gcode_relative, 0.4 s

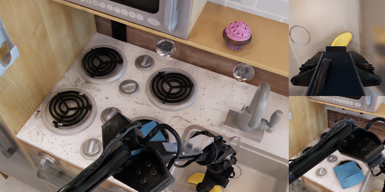R 342 -241 -48, -3 -1 -100, -98 20 2, 43. Camera 33 -215 688, 53 23 -82, 40 -92 0

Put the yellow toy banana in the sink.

G91 G1 X-1.2 Y11.3 Z80.3 A-0.2 B-0.5 C0.8 S43.8
